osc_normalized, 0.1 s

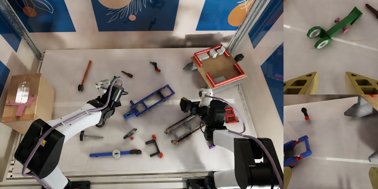R 383 -265 84, 88 24 -41, 18 -96 -20, 93. L 400 137 78, 68 12 -73, 26 -96 8, 31. Camera -37 -10 905, 48 -1 -88, -2 -100 0

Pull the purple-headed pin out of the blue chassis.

[0.000, 0.000, 0.000, 0.000, 0.000, 0.000, -1.00, 0.008, -0.080, -0.008, -0.032, 0.077, 0.044, 0.33]
